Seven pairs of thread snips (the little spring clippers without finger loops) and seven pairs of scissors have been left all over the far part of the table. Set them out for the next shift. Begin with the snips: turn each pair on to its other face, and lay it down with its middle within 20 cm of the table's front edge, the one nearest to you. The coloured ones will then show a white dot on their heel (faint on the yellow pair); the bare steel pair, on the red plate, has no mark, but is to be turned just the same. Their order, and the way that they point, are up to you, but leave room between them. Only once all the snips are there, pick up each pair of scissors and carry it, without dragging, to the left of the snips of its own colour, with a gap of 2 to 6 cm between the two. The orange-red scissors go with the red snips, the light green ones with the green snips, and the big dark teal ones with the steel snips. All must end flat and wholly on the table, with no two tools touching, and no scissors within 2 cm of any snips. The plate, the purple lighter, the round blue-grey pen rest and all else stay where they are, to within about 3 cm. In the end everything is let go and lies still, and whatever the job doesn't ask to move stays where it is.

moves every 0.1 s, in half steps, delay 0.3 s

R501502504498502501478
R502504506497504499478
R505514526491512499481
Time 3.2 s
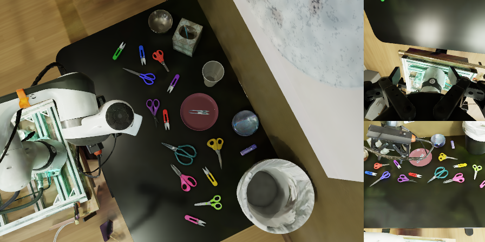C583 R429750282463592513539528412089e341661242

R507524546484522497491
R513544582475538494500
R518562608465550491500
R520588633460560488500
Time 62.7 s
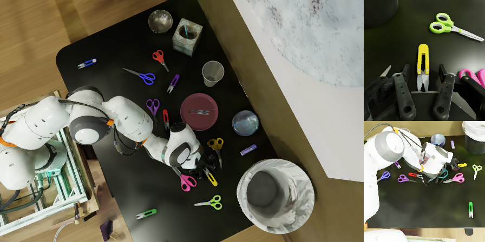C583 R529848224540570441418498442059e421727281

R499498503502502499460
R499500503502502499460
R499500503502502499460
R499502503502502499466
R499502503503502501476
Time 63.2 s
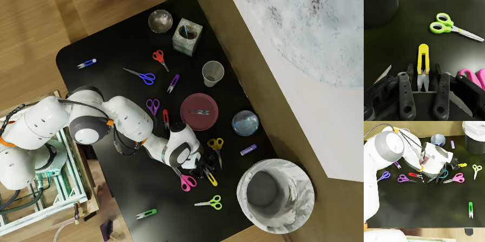C583 R530848225540570441418499442040e421727281

R499502503503502501482
R498502501502502499482
R499504498502502499482
R499504496
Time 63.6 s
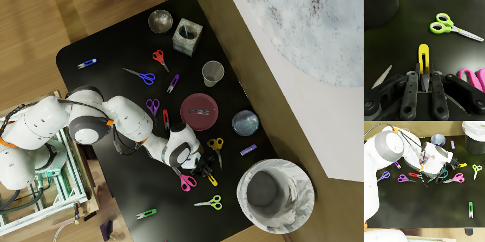C583 R529847225540570441418499442019e421726281

R499504496
R499496496
R499488498
R499462498
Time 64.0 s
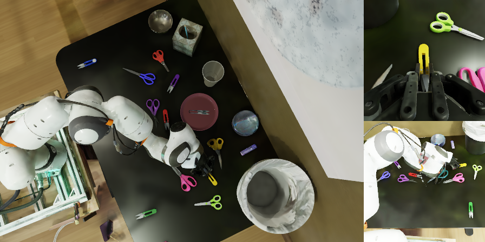C583 R529847225540570442418499443019e421726281

R502438499
R494416500498498507490
R484402497498494513490
R450406496496490533490
R422416493498486549490
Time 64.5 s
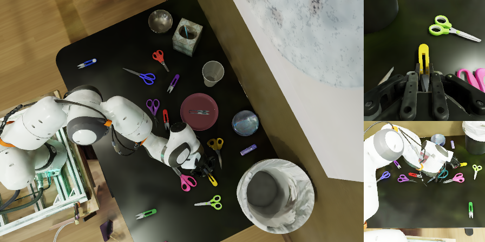C583 R529843225540571442417501444019e420722280

R380442490502478573490
R351462485506472591490
R327478483512468604490
R316488480517466611490
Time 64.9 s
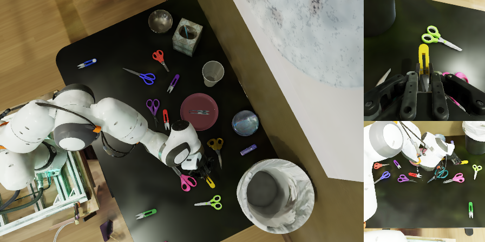C583 R523832223530574440420486442019e417709275

R312496482524466612490
R312502482528466613490
R314508481536466610490
R318510480542468610490
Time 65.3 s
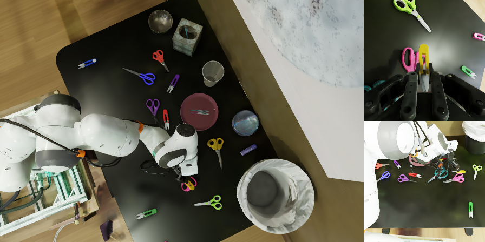C583 R499827220496583444445452432019e413694263

R320512481548472608490
R324512480551476605490
R330520480556482601490
R337530480558486601490
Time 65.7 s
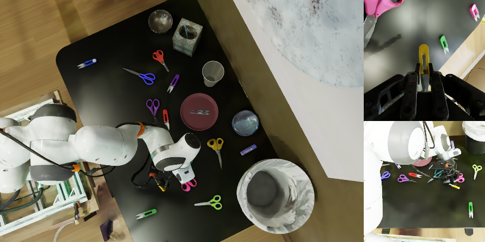C583 R470825217457576452491443418019e412692255

R357544483554492589490
R378554484550496578490
R419562492538500557490
R449564494528504539490
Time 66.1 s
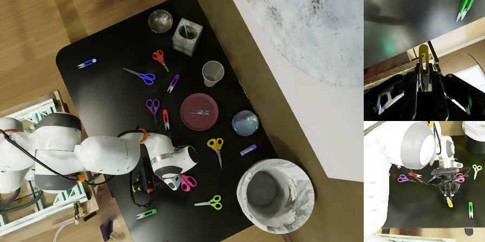C583 R441823214425554462525470408019e415695249

R484560501519506523490
R504556505511506513490
R522556507506508506490
R533556510505508502490
